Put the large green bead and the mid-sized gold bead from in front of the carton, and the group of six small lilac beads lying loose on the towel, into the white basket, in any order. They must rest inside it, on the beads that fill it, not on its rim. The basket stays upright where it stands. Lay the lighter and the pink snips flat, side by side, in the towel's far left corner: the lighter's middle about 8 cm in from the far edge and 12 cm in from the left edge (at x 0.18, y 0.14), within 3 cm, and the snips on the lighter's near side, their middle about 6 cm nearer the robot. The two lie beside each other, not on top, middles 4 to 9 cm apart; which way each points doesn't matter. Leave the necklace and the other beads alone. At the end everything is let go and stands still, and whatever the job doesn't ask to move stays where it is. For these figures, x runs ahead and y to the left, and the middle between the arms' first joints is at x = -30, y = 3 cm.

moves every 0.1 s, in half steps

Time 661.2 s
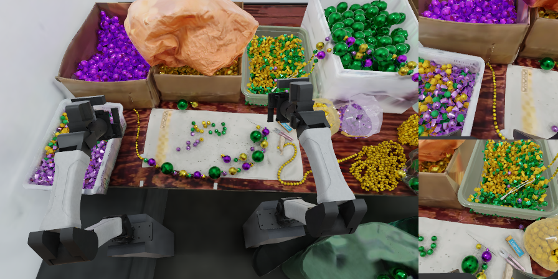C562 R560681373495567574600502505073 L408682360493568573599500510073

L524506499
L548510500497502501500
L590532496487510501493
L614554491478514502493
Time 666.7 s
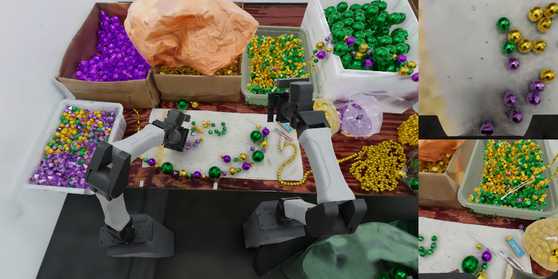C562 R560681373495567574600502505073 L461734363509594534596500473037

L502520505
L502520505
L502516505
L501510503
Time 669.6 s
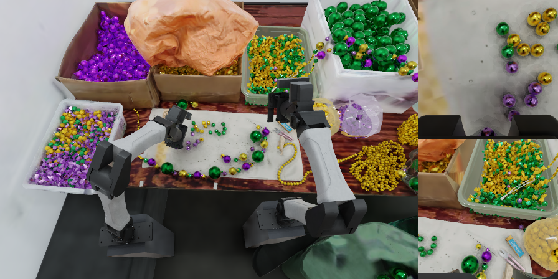C562 R560681373495567574600502505073 L462730364508594532596501473015

L421348498503488499490
L388340495504482500490
L355358490502480501490
L343382481497480503490
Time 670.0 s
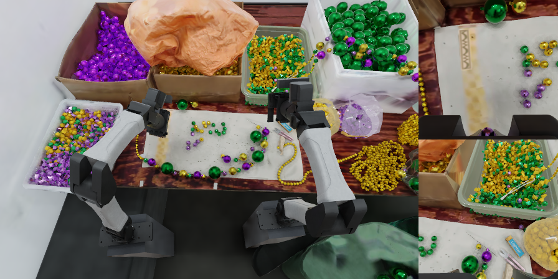C562 R560681373495567574600502505073 L446707368505593537599500485015

L338408474494482504490
L337420471493482501490
L334434472496484500490
L332440476497486501490
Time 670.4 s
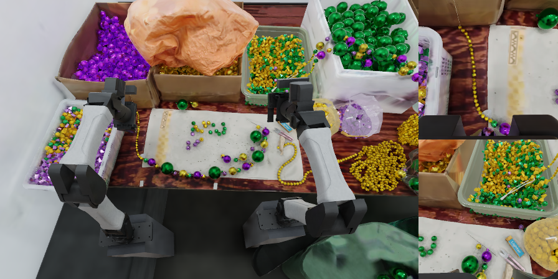C562 R560681373495567574600502505073 L418697367499594535600500501015

L333460479502488501490
L336478482502492501490
L352522486500496500490
L365554492500498500490
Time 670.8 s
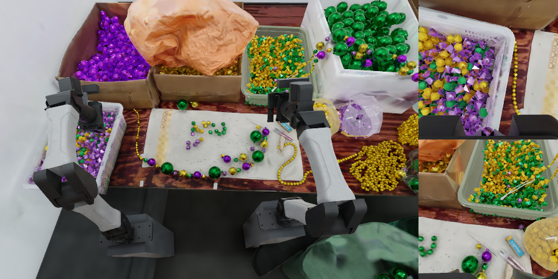C562 R560681373495567574600502505073 L390694365495594535599500513014

L407584500
L441598506500508500490
L473582508502510501490
L487556516507510503490
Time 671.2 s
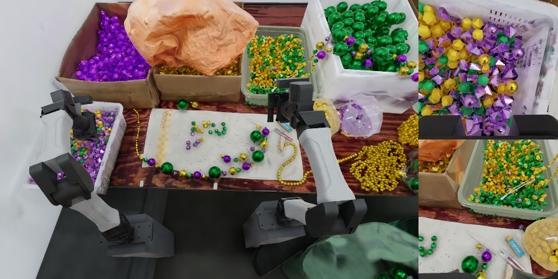C562 R560681373495567574600502505073 L381708363497595531599499513014

L489526517509506504490
L491512516509504504490
L494504510507502503516
L496506505506502502516
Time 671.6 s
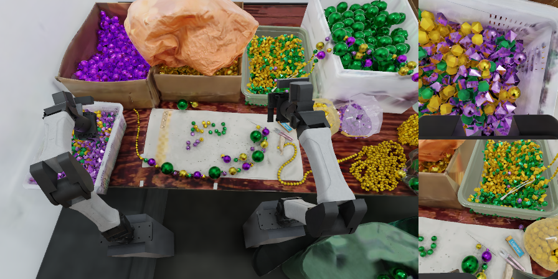C562 R560681373495567574600502505073 L380709365496594534599500512023

L496506500504502502516
L496506498
L499504497
L498498499
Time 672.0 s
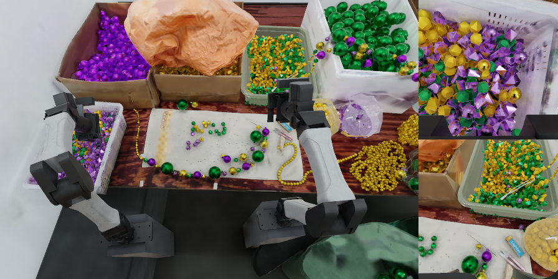C562 R560681373495567574600502505073 L381711365497594534599500511030

L498496499
L498492499
L498492499
L498492499
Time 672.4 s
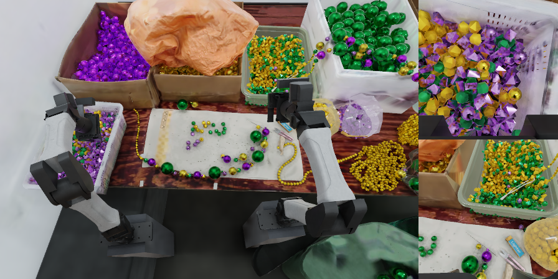C562 R560681373495567574600502505073 L381711365497594535600500510030

L498492499
L498494499
hold
hold
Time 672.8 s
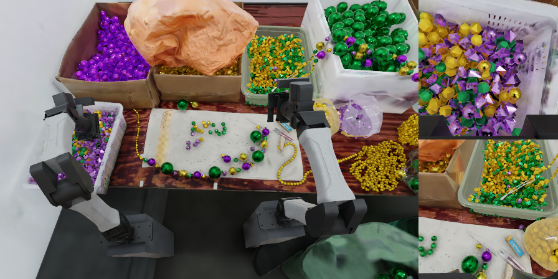C562 R560681373495567574600502505073 L380710365496594535599500510030

hold
L501476498
L503450499
L529416499500504500500
L555390499500510500500
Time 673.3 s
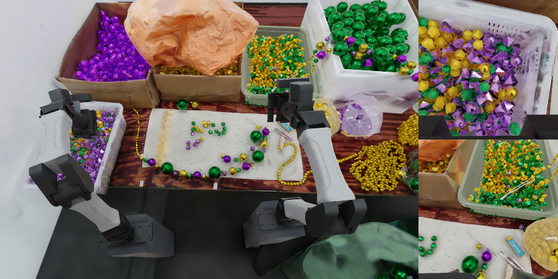C562 R560681373495567574600502505073 L380705365496593536599500510030

L608408486498516499500
L654434477494520498500
L681476466490522498500
L680506468488522497500
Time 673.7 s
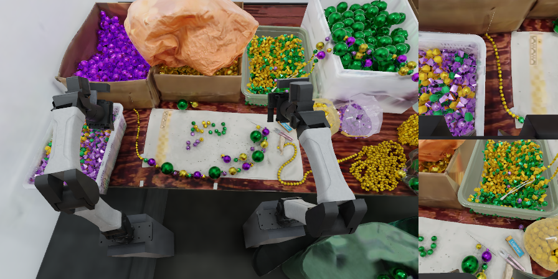C562 R560681373495567574600502505073 L405690365503591541600500493030

L668538470486520498506
L661552476487518501506
L656558484492518503506
L655558497498518504500
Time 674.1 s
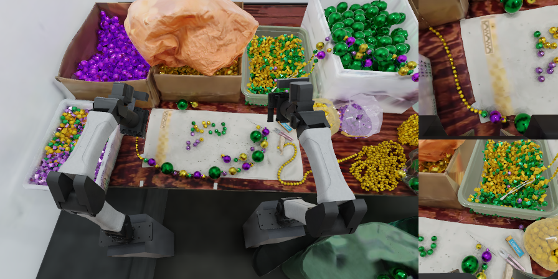C562 R560681373495567574600502505073 L433697360510594533597499475036

L653568507503516503500
L651582513503514503500
L645604517499510502500
L637616520498508504500
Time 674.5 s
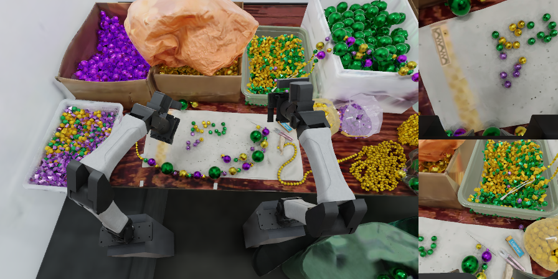C562 R560681373495567574600502505073 L458707359514594532593499462036

L611612524
L588606528
L554586527504492502500
L531572524504492502500
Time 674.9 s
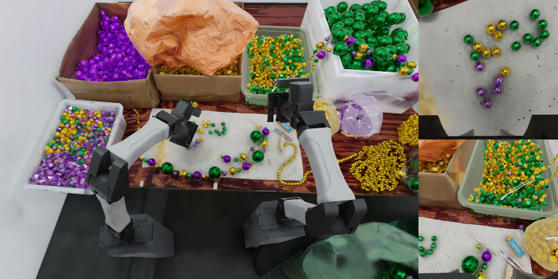C562 R560681373495567574600502505073 L471720361515594531592499460036

L515550517504492502500
L509536510501494503500
L507528505
L506528502498498506500
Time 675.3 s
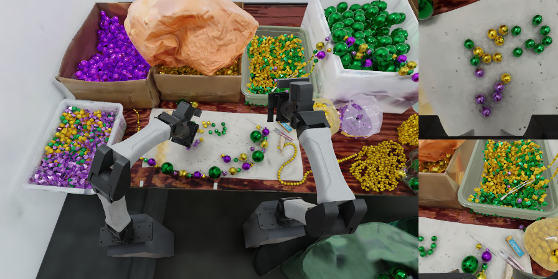C562 R560681373495567574600502505073 L472722363515593534592499462036

L504528500498498506500
L503528499496498505500
L503524499496498505500
L501516498
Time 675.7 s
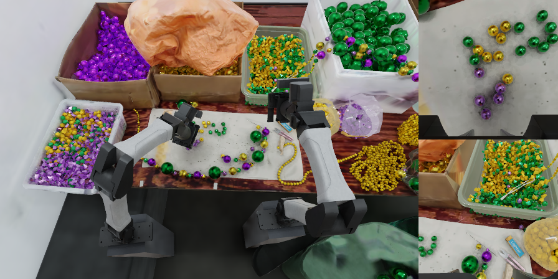C562 R560681373495567574600502505073 L472725363513594532593500463036

L501504498
hold
L502496501
L502496501
L500496500
L500496500
L502496501
L500496500
hold
L502496501
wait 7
L500514506
L499534513
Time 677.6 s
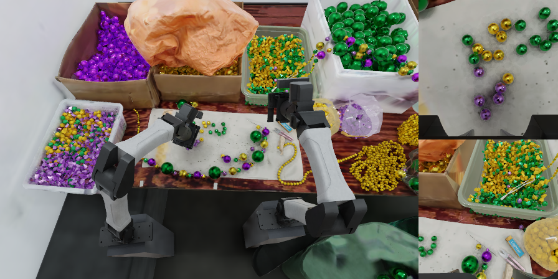C562 R560681373495567574600502505073 L473726363513594533593500463036

L502548516
L501562518
L496568509
L492564503494500504500
